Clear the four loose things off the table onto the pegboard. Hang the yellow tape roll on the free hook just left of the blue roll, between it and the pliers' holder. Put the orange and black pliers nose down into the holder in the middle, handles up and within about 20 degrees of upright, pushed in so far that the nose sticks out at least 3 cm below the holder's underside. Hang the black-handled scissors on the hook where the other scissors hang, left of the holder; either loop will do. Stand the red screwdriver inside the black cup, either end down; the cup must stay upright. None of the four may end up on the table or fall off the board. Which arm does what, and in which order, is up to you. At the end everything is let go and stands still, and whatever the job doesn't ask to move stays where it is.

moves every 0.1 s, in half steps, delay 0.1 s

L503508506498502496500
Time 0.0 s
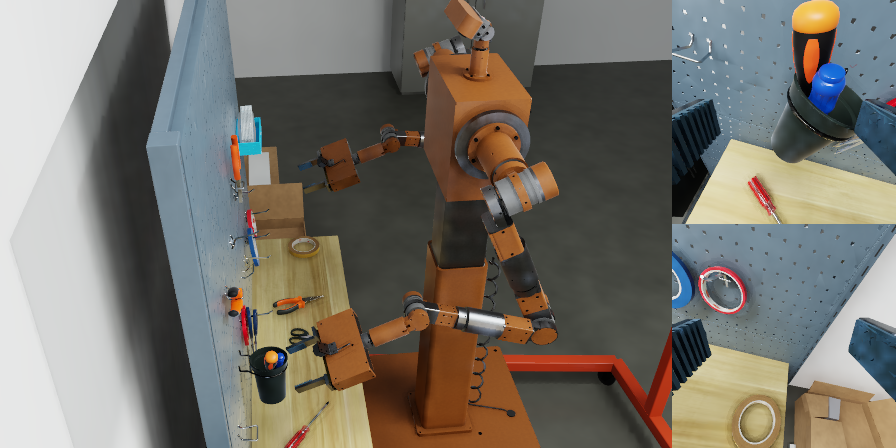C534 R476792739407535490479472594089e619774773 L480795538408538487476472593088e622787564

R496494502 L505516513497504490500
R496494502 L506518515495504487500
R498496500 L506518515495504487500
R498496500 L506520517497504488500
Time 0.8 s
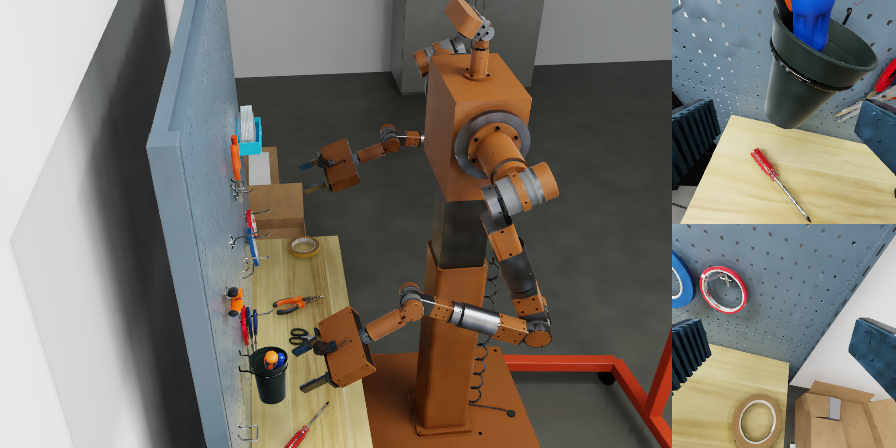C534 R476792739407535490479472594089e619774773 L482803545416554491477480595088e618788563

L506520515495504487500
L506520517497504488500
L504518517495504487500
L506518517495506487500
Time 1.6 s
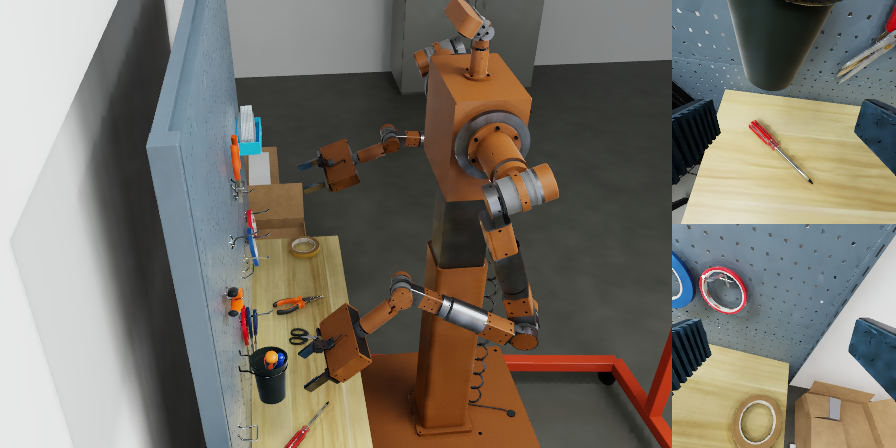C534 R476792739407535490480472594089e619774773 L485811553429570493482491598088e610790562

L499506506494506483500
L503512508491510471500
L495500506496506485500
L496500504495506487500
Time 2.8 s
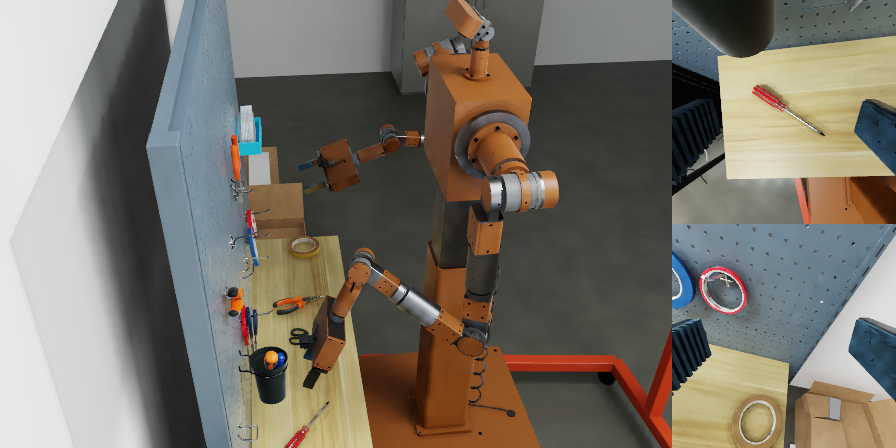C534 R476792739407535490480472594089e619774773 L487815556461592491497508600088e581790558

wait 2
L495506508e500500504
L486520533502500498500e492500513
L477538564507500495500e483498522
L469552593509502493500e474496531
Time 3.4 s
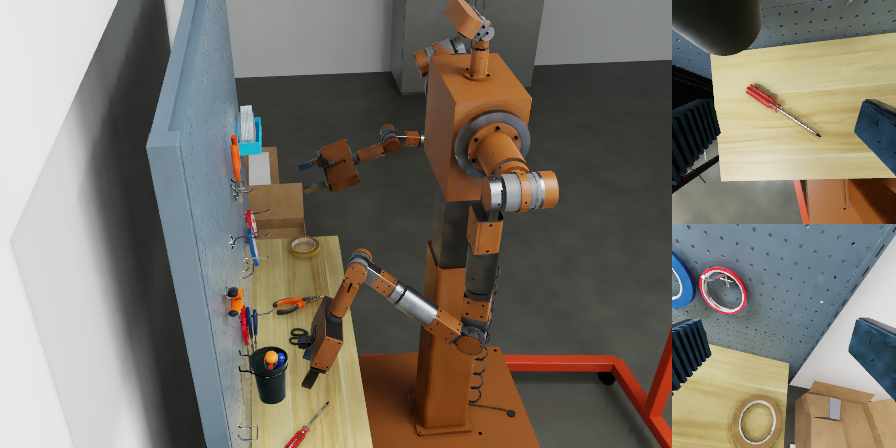C534 R476792739407535490480472594089e619774773 L485819561463592492497507600088e580790560

L465560617509504493500e468494539
L467564637507504491500e461490546
L473566648505506491500e456488549
L479564653505506492500e458484552
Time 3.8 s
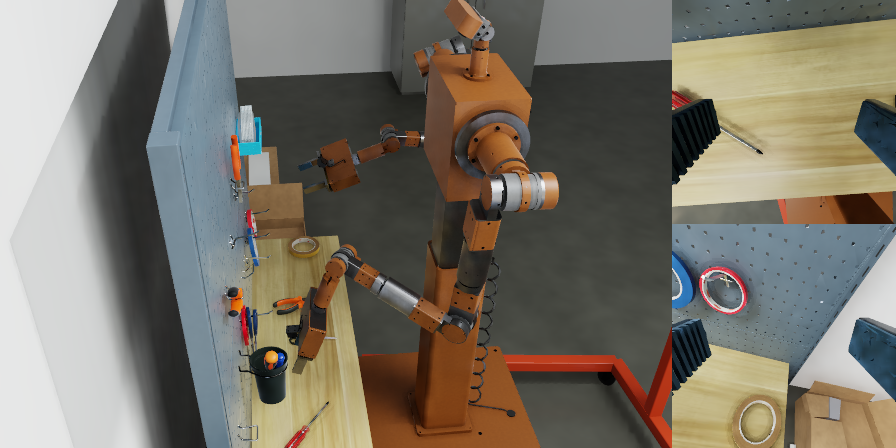C534 R476792739407535490480472594089e619774773 L478833588468595499500501600088e573788569

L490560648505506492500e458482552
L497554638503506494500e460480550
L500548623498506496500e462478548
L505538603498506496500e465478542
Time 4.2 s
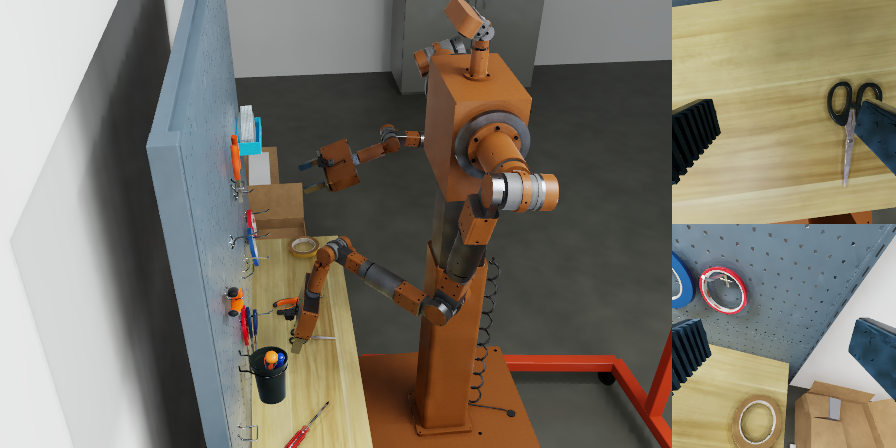C534 R476792739407535490480472594089e619774773 L476846619473596502504499600088e564784579

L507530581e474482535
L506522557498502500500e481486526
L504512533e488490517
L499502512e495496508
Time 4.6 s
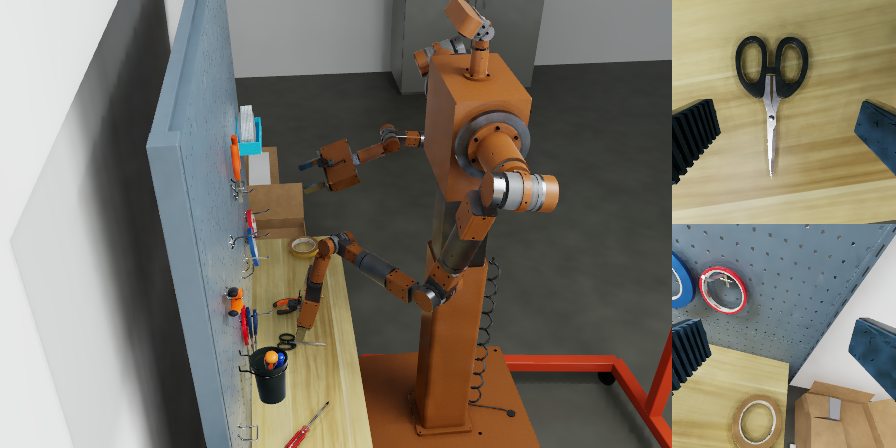C534 R476792739407535490480472594089e619774773 L478852635475597502506500600088e559781586

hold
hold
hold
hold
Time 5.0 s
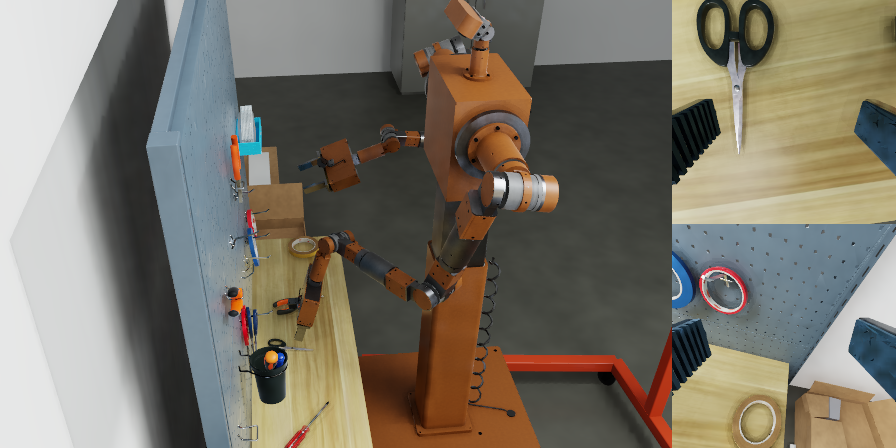C534 R476792739407535490480472594089e619774773 L477852635475597502506500600088e557780586

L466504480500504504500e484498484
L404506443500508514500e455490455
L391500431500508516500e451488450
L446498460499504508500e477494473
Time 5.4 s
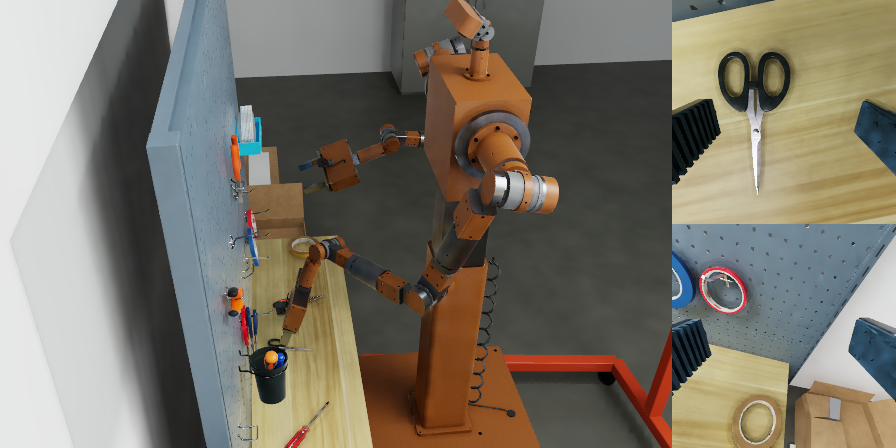C534 R476792739407535490480472594089e619774773 L465852629468595504511500599088e553779582

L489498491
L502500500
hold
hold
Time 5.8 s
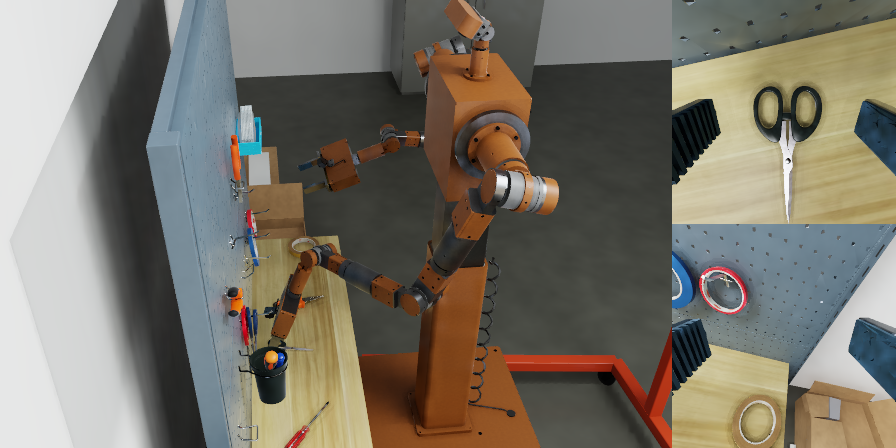C534 R476792739407535490480472594089e619774773 L460852625466594504511500599088e551779579

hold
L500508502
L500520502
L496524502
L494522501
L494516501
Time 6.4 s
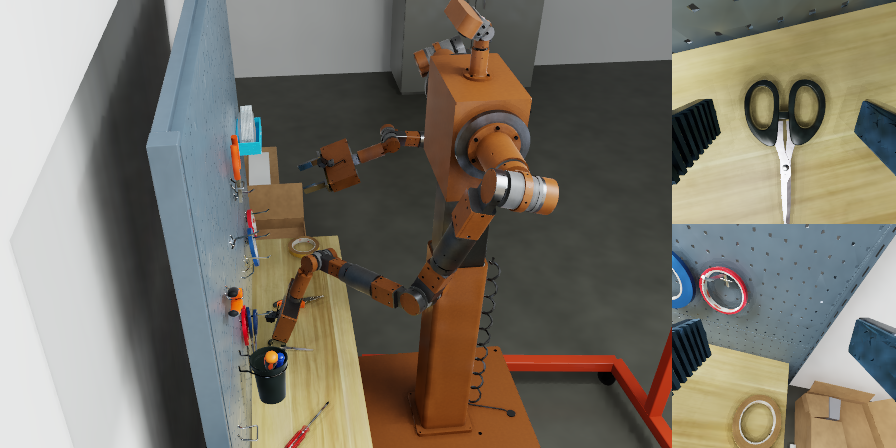C534 R476792739407535490480472594089e619774773 L460857626467594504512500599088e550778580

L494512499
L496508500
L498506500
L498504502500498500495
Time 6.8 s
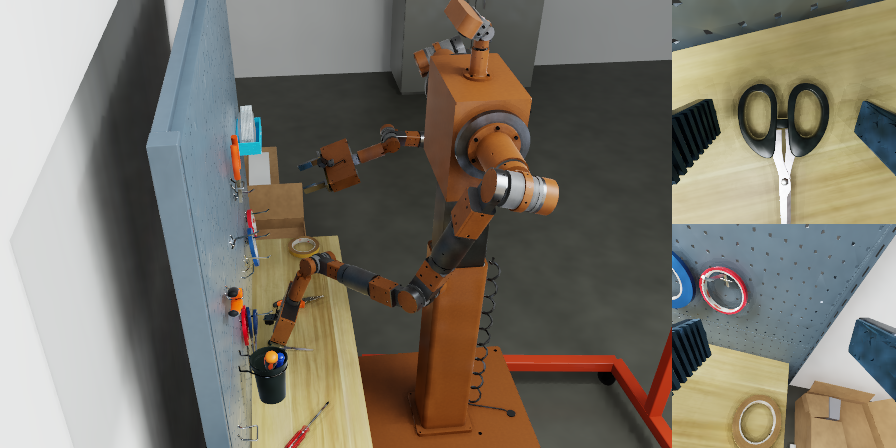C534 R476792739407535490480472594089e619774773 L460859626466594504512500599088e549777580

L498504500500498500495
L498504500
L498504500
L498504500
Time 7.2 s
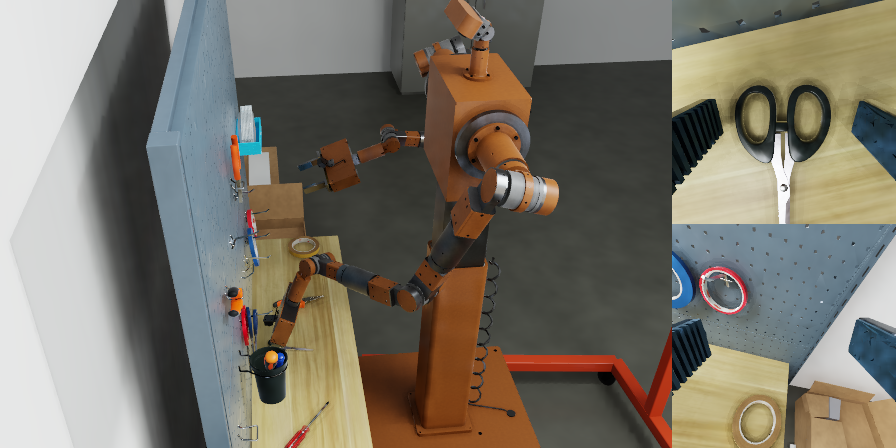C534 R476792739407535490480472594089e619774773 L459860626466594504511500599085e548777581

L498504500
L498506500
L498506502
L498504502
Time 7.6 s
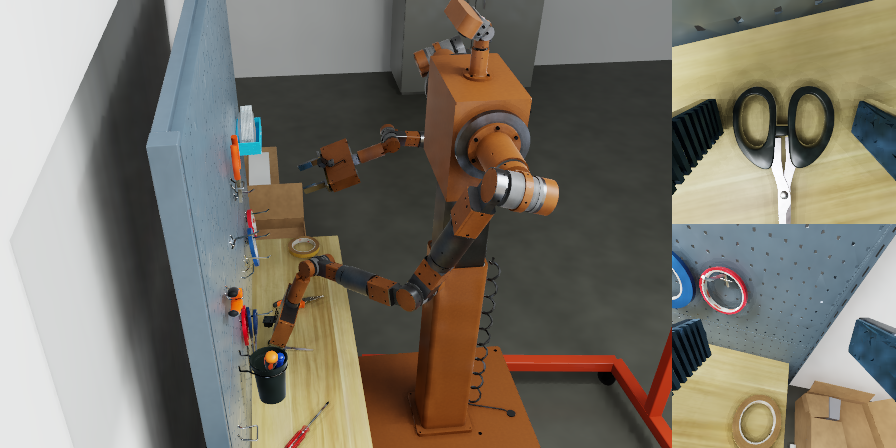C534 R476792739407535490480472594089e619774773 L459861626466594504511500599085e548777581

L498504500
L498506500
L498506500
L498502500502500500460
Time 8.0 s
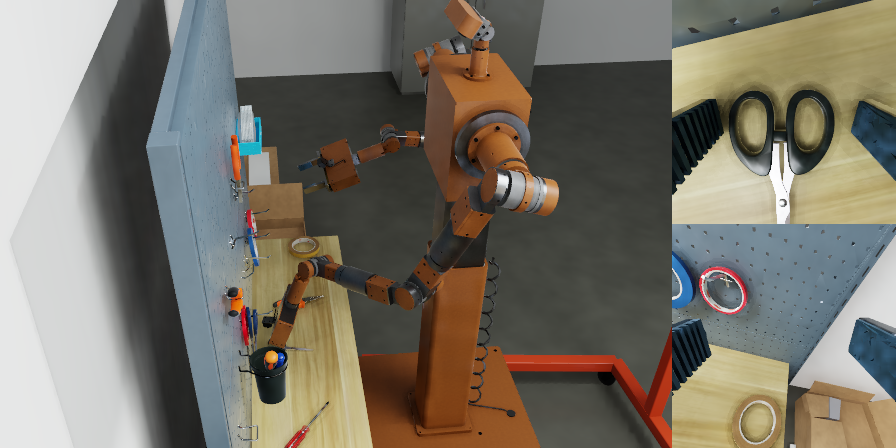C534 R476792739407535490480472594089e619774773 L458862627466594504512500599084e547776582

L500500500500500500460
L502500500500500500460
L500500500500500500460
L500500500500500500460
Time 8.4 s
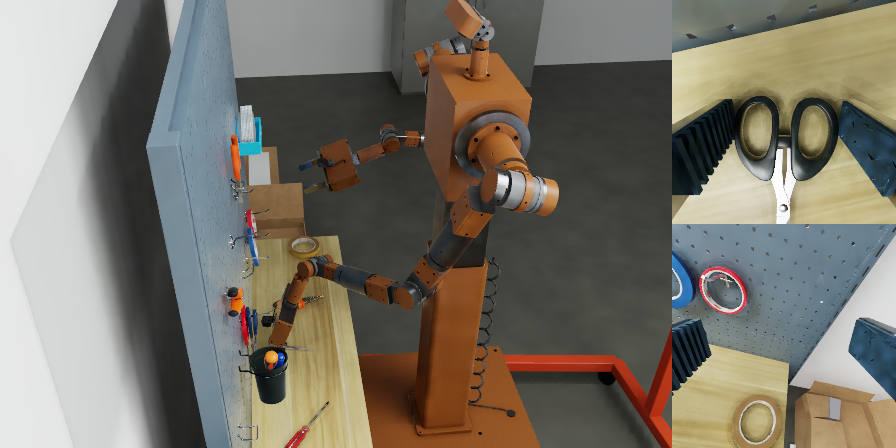C534 R476792739407535490480472594089e619774773 L457862627466594504512500599065e547776582

L500500502500500500460
L500502498
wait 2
L500490502
L500478500
L498474500
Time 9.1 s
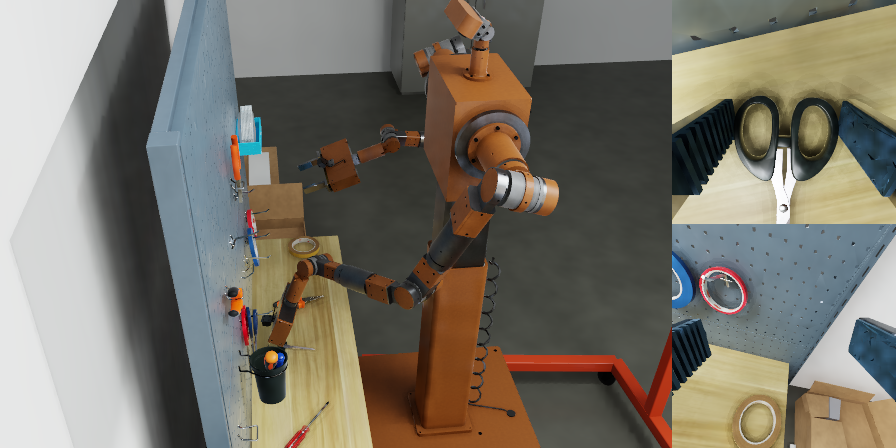C534 R476792739407535490480472594089e619774773 L457859627466594504511500599065e547776582

L500476500
L500474500
L500474498
L502474496499502510490
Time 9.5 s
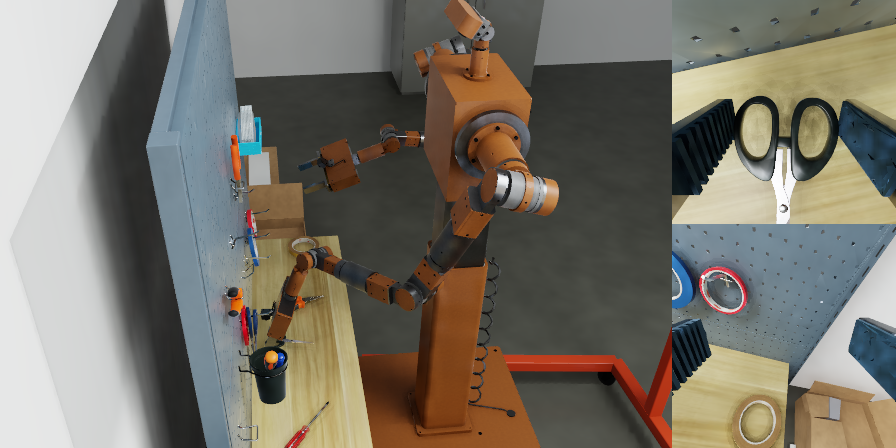C534 R476792739407535490480472594089e619774773 L457854627466594504511500599065e548777580

L507476493496506516490
L515482490494508519490
L515484488493508527490
L520488486491508527490
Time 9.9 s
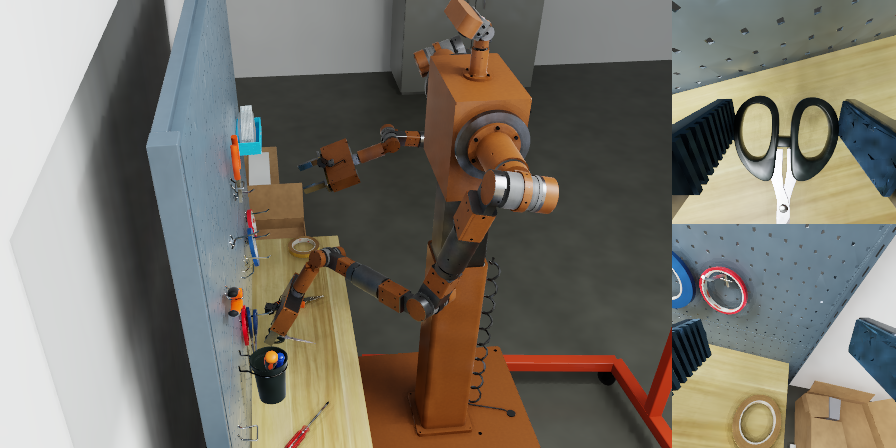C534 R476792739407535490480472594089e619774773 L458849625453588503515505599065e556782576

L520488484491510525490
L518486486493510527490
L518488484491508527490
L520488484491508527490e566518483
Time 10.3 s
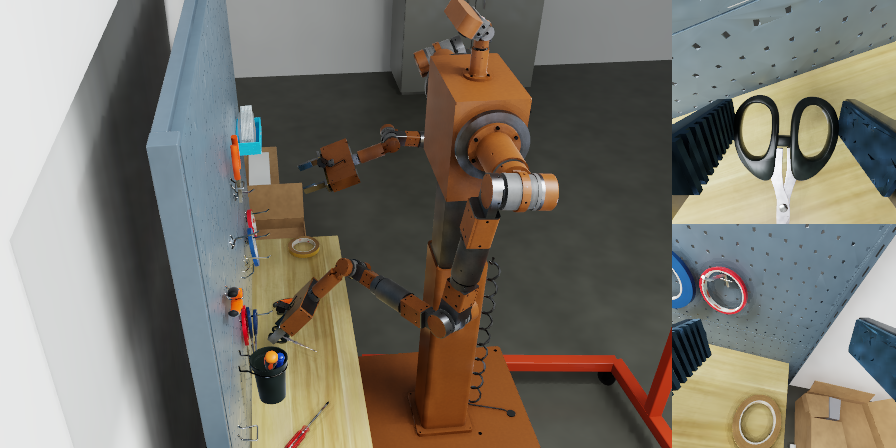C534 R476792739407535490480472594089e619774773 L462845621433574501520517597065e569787568

L520486486491510527490e568516485
L524490487491510525490
L518488484491508527490
L518486484491508527490
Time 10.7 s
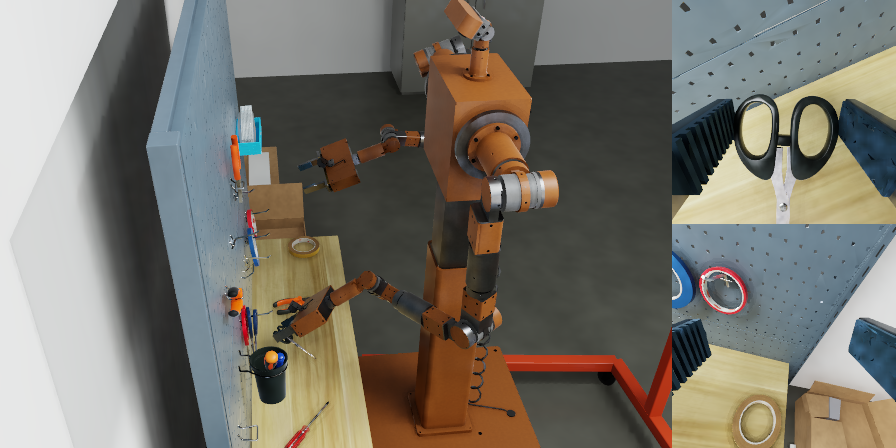C534 R476792739407535490480472594089e619774773 L464840618418557501521528594065e581790563

L518486486491510527490e549506479
L518488484491510527490e546504481
L520490484491508525490
L518486484491508527490
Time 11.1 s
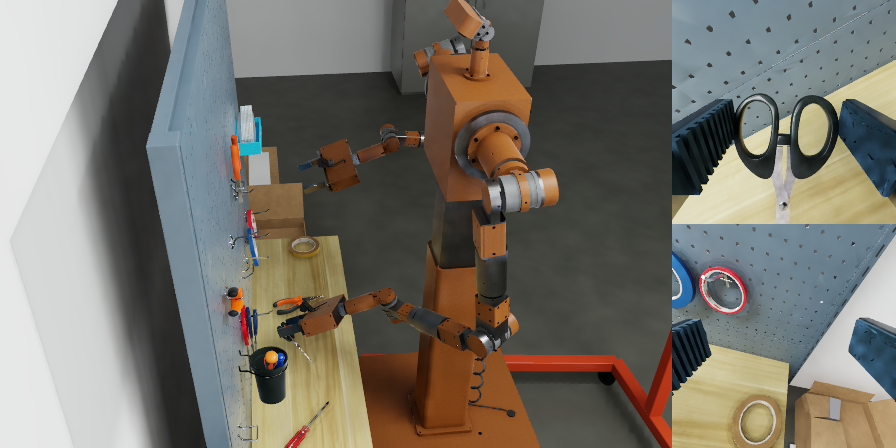C534 R476792739407535490480472594089e619774773 L468836617409540505521537590065e588791557

L516484484491510527490
L516486486491510527490
L514484485491508527490e503498474
L513484487491508527490e504498480
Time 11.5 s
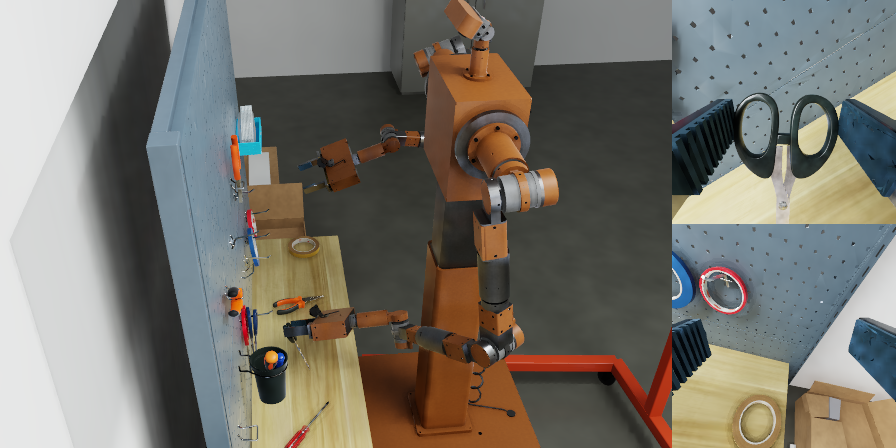C534 R476792739407535490480472594089e619774773 L471832613402520509518547586065e589790549

L516486486491508527490
L507494491494506513490
hold
hold
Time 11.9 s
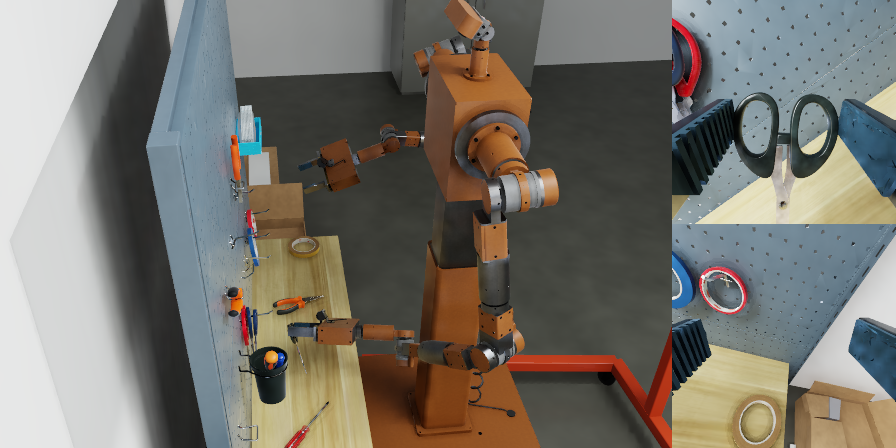C534 R476792739407535490480472594089e619774773 L474830610401507512514554583065e588789544

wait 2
L496480483501500506490e502498486
L488428444508500519490e506490450
L486374412513502532490e510480415
L489344396514504538490e509472400
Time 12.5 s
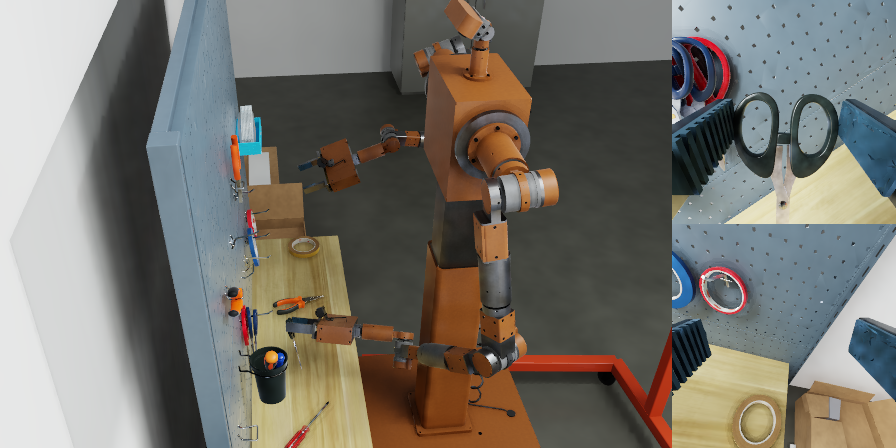C534 R476792739407535490480472594089e619774773 L472819604401496514510551586065e589788538

L500350411512506536490e508468408
L504400444506504523490e505476440
L502464478501502508490e503490476
L500496496
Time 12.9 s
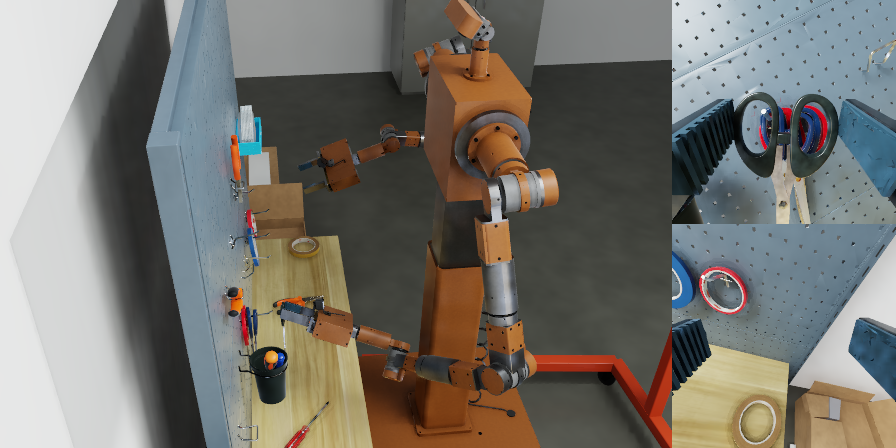C534 R476792739407535490480472594089e619774773 L471793587405473515501546589065e590783522

hold
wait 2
L492500501
L484500502
L479500504
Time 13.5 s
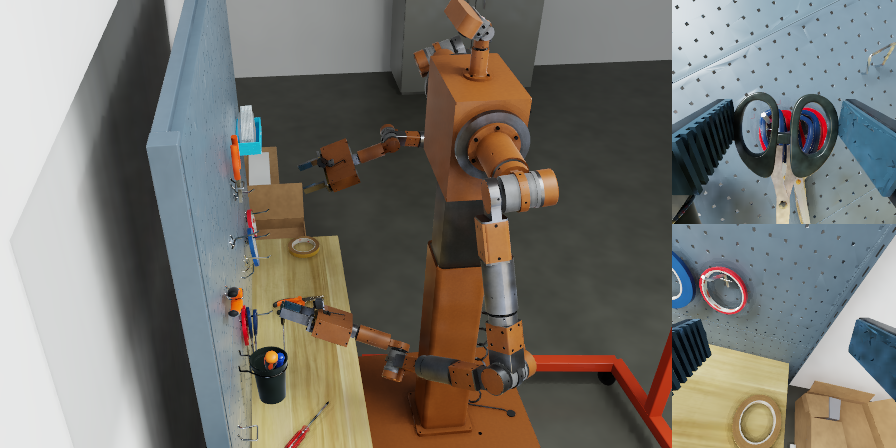C534 R476792739407535490480472594089e619774773 L471792587405473515501546589065e589783522

L477498504
L480498502500502500490
L484500500
L484502498
